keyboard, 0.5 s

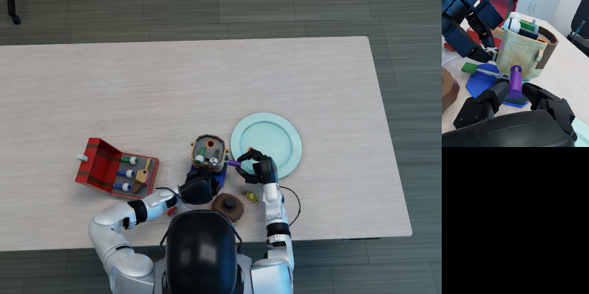R 62 979 298, -92 31 25, 16 -30 94, 17, tips -9 71 129, -9 93 127, -47 40 57. L -43 988 263, 15 61 77, 98 0 -19, 23, tips 3 68 122, 2 99 128, 45 46 56. Camera 1064, 0 94 34, 100 -1 0

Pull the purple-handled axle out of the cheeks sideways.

R> d13 s3 x17 L> x23
